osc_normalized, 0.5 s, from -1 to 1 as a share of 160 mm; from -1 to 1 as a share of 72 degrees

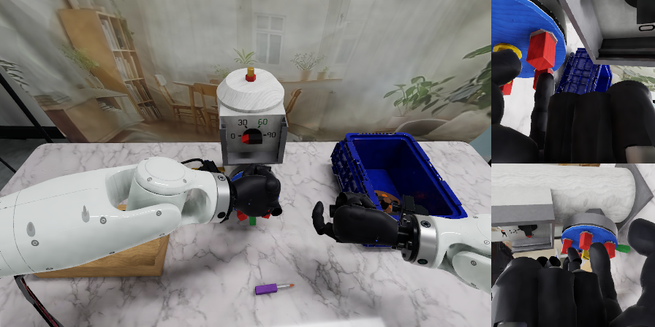R 451 -189 178, 72 17 -67, -7 -95 -32, 29, tips -17 -138 197, -5 -169 191, -30 -138 95, -13 -136 83, 2 -128 80. L 493 -30 188, 68 9 -73, 15 -99 2, 25, tips -32 150 185, -22 173 181, -29 139 86, -18 136 76, 1 130 70. Camera 166 -11 624, 68 0 -73, 0 -100 0

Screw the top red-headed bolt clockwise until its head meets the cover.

[0.000, 0.000, 0.000, 0.000, 0.000, 0.000, 0.29, 0.000, 0.000, 0.000, 0.000, 0.000, 0.000, 0.000, 0.000, 0.000, 0.000, 0.000, 0.000, 0.000, 0.000, 0.000, 0.042, -0.057, 0.036, -0.618, -0.044, 0.240, 0.39, 0.000, 0.000, 0.000, 0.000, 0.000, 0.000, 0.000, 0.000, 0.000, 0.000, 0.000, 0.000, 0.000, 0.000, 0.000]
